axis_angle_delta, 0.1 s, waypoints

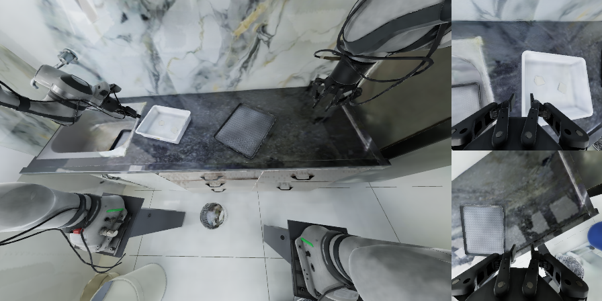R 475 -418 281, 0 0 -100, -39 -92 0, 40. L 521 527 103, 25 -30 -92, -16 -95 26, 40. Camera 61 -130 659, 45 12 -89, 13 -99 -7

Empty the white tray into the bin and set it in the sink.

right position: 0.0 0.0 0.0; rotation: 0.48 0.78 -0.40 0.3; gripper: 4.0
left position: 0.7 0.5 0.0; rotation: -0.05 -0.18 0.98 1.4; gripper: 4.0
